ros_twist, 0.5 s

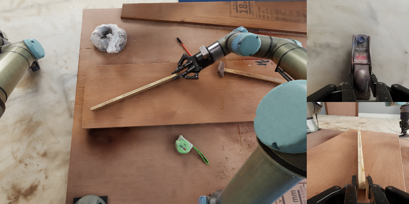R 573 -83 154, -33 84 -43, 93 37 0, 19. L 717 670 64, 18 8 -98, 43 -90 0, 33. Camera 272 47 824, 25 -3 -97, -4 -100 2

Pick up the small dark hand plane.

right_twist: {linear: {x: 0.000, y: 0.000, z: 0.000}, angular: {x: 0.00, y: 0.00, z: 0.00}}
right_gripper: {position: 0.019}
left_twist: {linear: {x: -0.023, y: -0.098, z: 0.189}, angular: {x: -0.02, y: 0.03, z: 0.27}}
left_gripper: {position: 0.000}
